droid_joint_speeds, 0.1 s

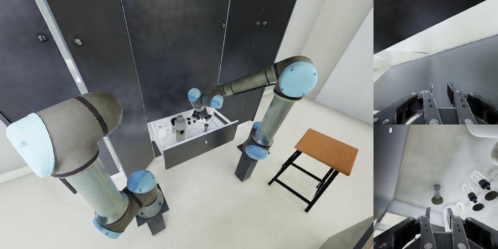R joints 124 -93 124 -116 -119 101, 317 -166 153, 21 -45 -87, 90 43 0, 35. L joints 120 -89 113 -77 -147 -120, 358 483 261, 13 -89 -43, -23 -45 87, 32. Camera -400 377 821, 68 -37 -63, -48 -88 0

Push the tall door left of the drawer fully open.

[0.00, 0.00, 0.00, 0.00, 0.00, 0.00, 0.60, 0.00, -0.01, 0.01, 0.02, 0.00, 0.02, 0.64]
